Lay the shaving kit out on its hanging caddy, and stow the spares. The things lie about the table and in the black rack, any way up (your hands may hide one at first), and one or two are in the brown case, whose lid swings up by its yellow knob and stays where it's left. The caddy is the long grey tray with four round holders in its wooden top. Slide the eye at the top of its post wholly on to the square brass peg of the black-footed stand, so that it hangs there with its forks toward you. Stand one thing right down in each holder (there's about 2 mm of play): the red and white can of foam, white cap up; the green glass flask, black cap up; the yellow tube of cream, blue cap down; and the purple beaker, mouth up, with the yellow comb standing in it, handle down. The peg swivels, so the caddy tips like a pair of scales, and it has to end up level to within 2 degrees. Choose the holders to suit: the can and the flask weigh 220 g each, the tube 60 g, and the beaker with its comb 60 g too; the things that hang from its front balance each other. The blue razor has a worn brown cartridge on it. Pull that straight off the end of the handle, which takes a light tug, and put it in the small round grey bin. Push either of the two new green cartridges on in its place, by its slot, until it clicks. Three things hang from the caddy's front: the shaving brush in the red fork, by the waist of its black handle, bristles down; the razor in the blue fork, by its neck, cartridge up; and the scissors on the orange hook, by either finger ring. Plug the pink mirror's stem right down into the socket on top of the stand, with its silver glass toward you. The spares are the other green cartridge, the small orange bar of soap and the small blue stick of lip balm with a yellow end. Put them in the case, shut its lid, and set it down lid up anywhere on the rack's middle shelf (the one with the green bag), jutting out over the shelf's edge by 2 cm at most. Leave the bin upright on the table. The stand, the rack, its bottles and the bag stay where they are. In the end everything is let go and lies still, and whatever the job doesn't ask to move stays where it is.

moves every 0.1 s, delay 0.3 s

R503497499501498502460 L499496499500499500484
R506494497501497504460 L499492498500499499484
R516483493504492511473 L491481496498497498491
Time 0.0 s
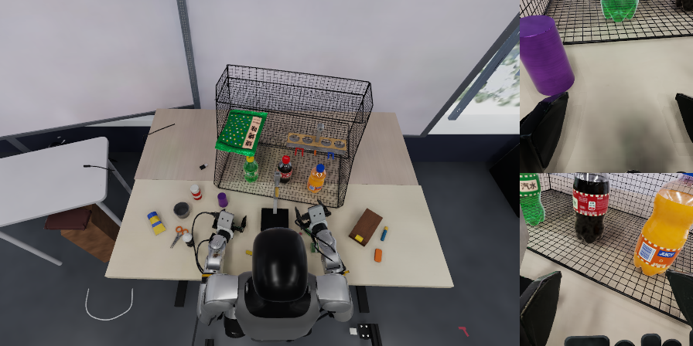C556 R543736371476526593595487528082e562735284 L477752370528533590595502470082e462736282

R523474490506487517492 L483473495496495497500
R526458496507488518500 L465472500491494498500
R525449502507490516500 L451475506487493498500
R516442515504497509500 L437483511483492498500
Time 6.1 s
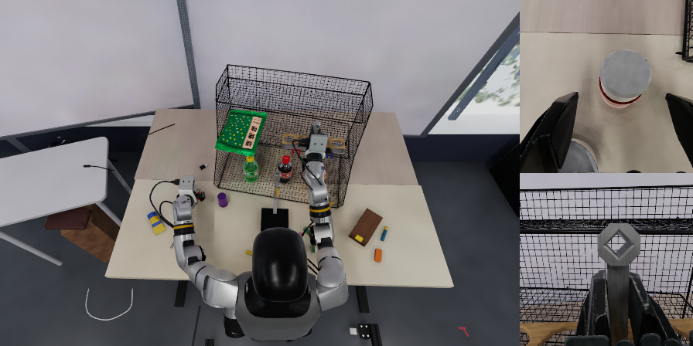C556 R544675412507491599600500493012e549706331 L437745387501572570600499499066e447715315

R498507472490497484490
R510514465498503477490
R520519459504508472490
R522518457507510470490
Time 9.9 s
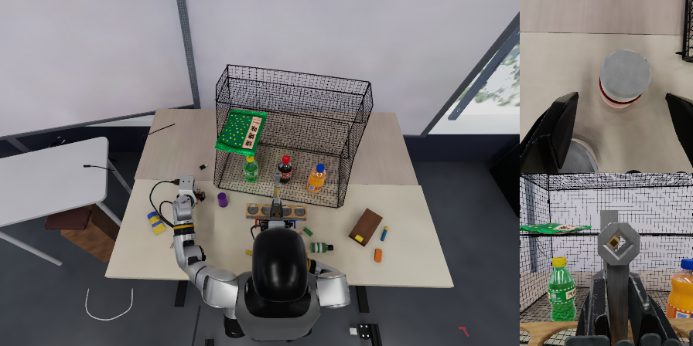C556 R515711363504475597600499495012e556733304 L437745387501572570600499499066e447715315

R500501515
R500501515
R500501515
R500501514
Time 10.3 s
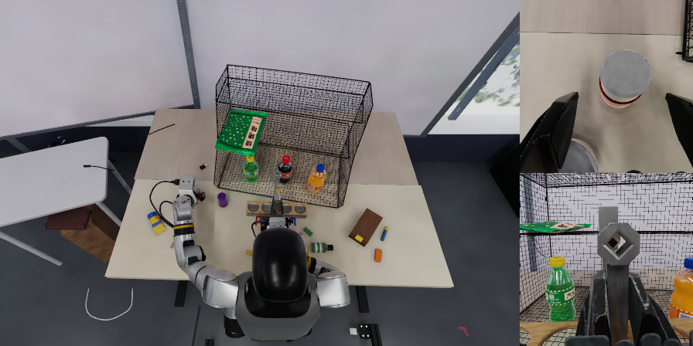C556 R515711367503476597600499496012e556732305 L437745387501572570600499499066e447715315

R501501514
R501501511
R500501509
R500501505
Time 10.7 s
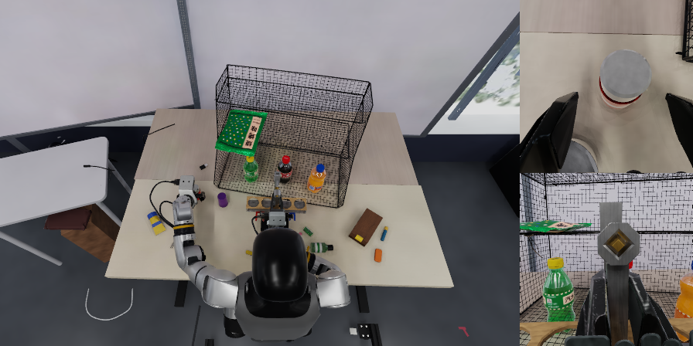C556 R515712371503476597600499496012e555732307 L437745387501572570600499499066e447715315

R500500503
R500500502
R500500502
hold
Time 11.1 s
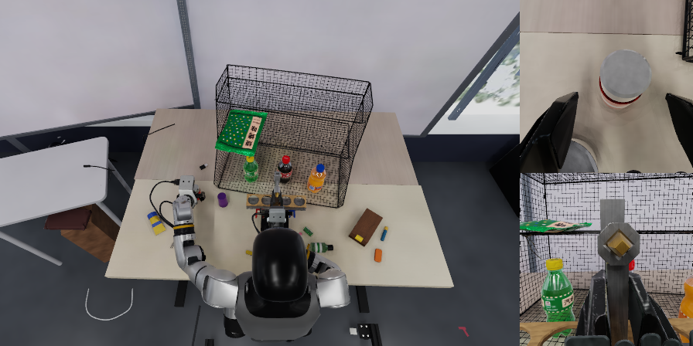C556 R515712373503476597600500497012e555731308 L437745387501572570600499499066e447715315

hold
hold
hold
R500500501500500500520
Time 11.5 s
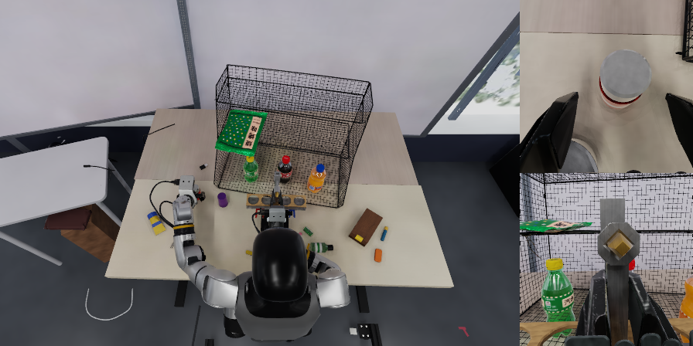C556 R515712373503476597600500497012e555731308 L437745387501572570600499499066e447715315

R500500501500500500520
R500501500500500500516
R499502499
R499502499
R499502499
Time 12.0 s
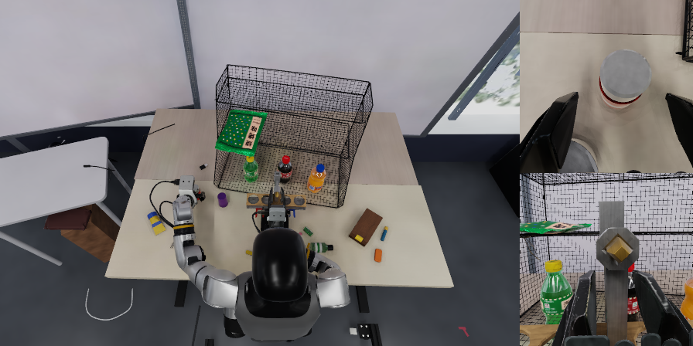C556 R515711373504476597600500496031e555731308 L437745387501572570600499499066e447715315

hold
hold
hold
hold
hold
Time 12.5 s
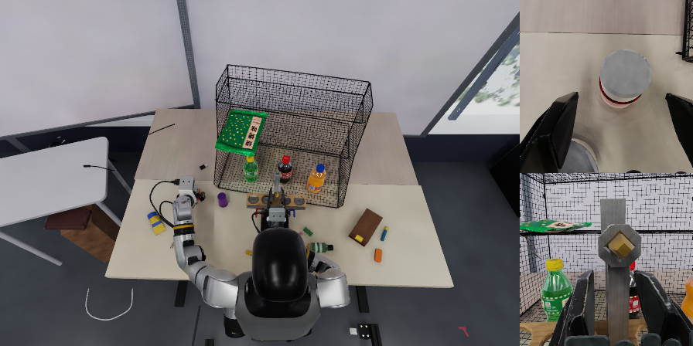C556 R515712373503476597600500497031e555731308 L437745387501572570600499499066e447715315

L500503503
L500505506
L501512512
L502517517501501501500
L501517515
L500513510
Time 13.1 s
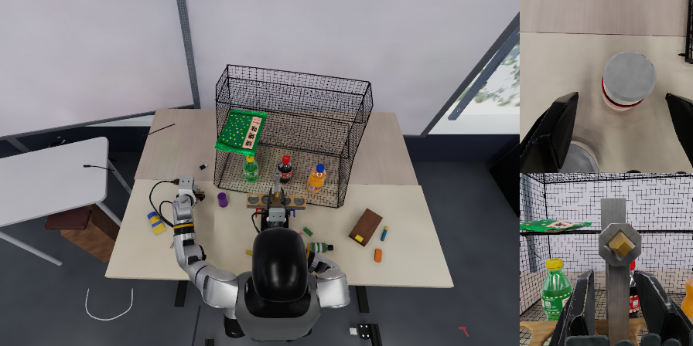C556 R515712373503476597600500497031e555731308 L436746388501571570600499499066e447715315

L501507505
L502504503
L503501502
L503500502
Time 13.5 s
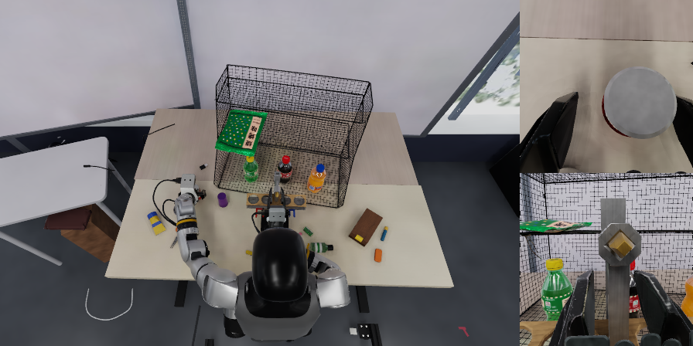C556 R515712373503476597600500497031e555731308 L436750393501571570600499500066e449713319

L503500502
L503499502
L502500501
hold
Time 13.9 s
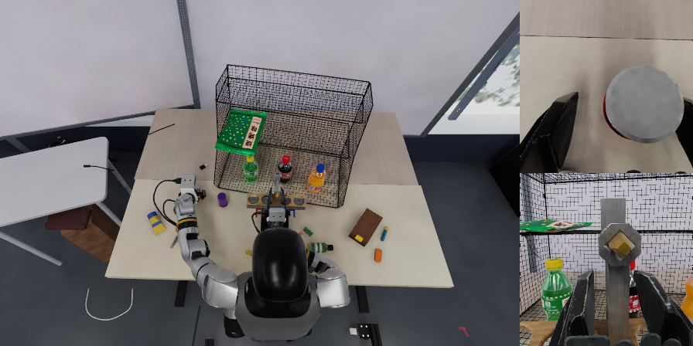C556 R515712373503476597600500497031e555731308 L436751393501571570600499500066e450713319

hold
L501500501500501500460
L501499500500501500460
L500500500500500500460
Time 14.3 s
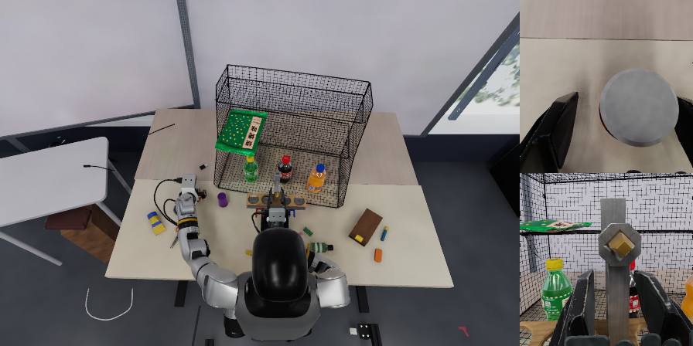C556 R515712373503476597600500497031e555731308 L436751393501571570600500499066e450713319

L499500500500500500465
L499500500500500500465
L499500500500500500465
hold
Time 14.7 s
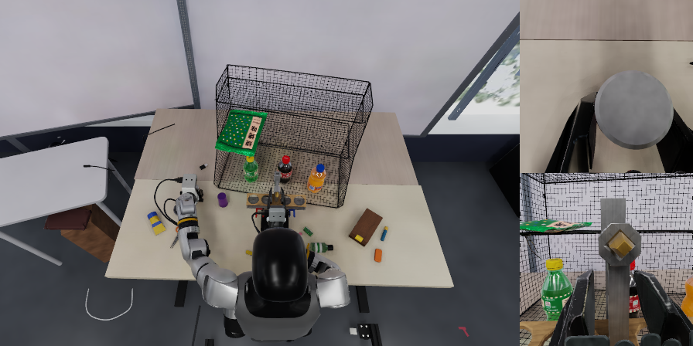C556 R515712373503476597600500497031e555731308 L437751393502571570600500498036e450713319

hold
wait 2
R500499497501500500535 L499497499
R500499494503500500534 L500494499
R499497484508500500521 L500483500
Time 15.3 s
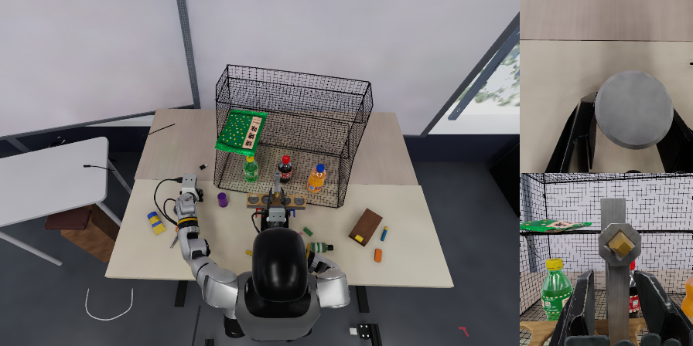C556 R515712373503476597600500497031e555731308 L437751393502571571600500498036e450713319

R499494475513500500505 L500473502
R499494470515499499500 L501465502
R499493469515498498500 L504464503
R503495476510495495500 L512466500502506499490
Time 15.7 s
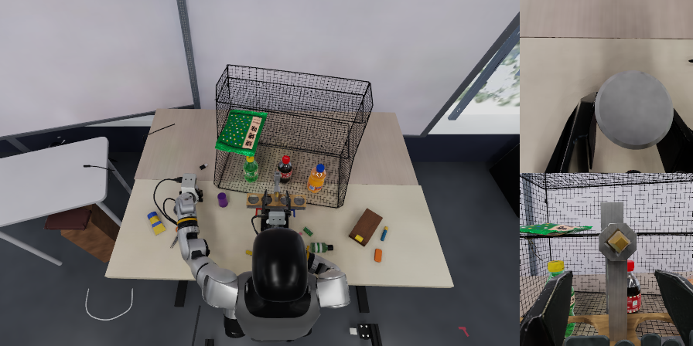C556 R515711369504470595600500496065e556732306 L436748392500573569600501499036e449712320

R508497482505492493500 L518469498502510498490
R517499492498487488500 L532465494502518498490
R523501498493482485500 L545460491502525497490
R529504501488479482500 L557454486501533498490
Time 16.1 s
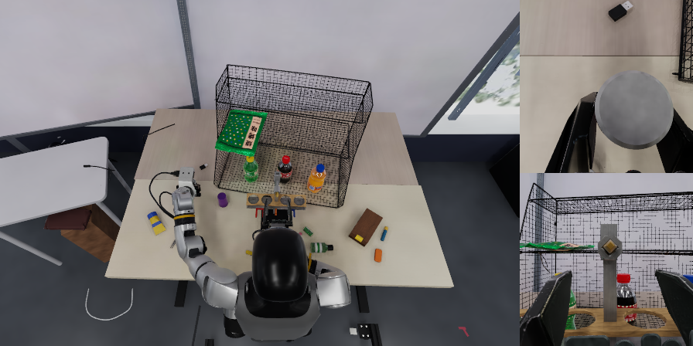C556 R517710360499458591600495499065e563730302 L437737392503572569600501495036e447708320

R530504500486478482500e556447479 L564452483501537498490
R529509492485476480500e548438475 L565454478500540500490
R527511484485475480500 L564457475500541501490
R526516475485474478500 L560461473500542503490
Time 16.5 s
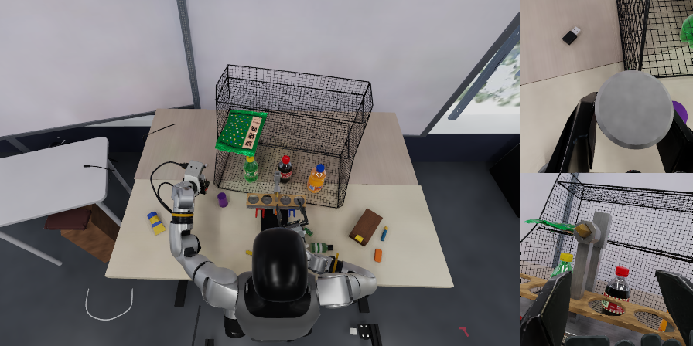C556 R525713360472470591595474520065e579720299 L451725389523571566594500467036e444703320

R525520469484474478500 L560464473500542504490
R527525466484475476500 L560476473500540501490
R528526466484475476500 L561488474500538497490
R530530470482477474500 L565506475500535489490
